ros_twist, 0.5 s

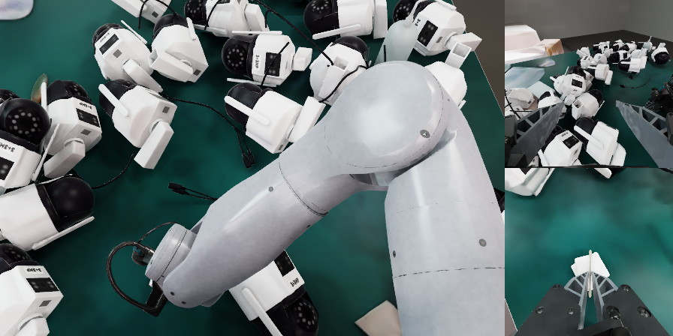R 261 107 55, 18 30 -94, 85 -52 0, 3. L 262 403 312, 77 -31 -55, -39 -92 -3, 83. Camera 95 -36 816, 44 -5 -90, -11 -99 0

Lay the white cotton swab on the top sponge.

right_twist: {linear: {x: 0.000, y: 0.001, z: 0.003}, angular: {x: 0.00, y: 0.00, z: 0.00}}
right_gripper: {position: 0.044}
left_twist: {linear: {x: 0.000, y: 0.000, z: 0.000}, angular: {x: 0.00, y: 0.00, z: 0.00}}
left_gripper: {position: 0.083}
